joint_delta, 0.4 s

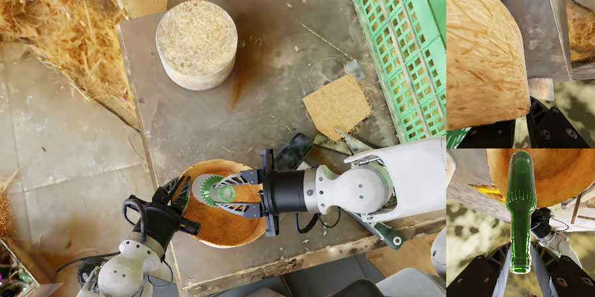R joints -75 -30 6 -103 -163 18 11, 251 -43 227, 48 79 -38, -88 44 -20, 28. L joints 77 -59 -19 -65 146 20 7, 326 -2 100, 52 -73 -44, 79 61 -8, 7. Camera 143 15 1192, 18 -10 -98, -51 -86 0

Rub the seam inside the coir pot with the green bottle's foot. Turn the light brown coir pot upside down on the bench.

R537534515398541294479472 L500500501500500500501493
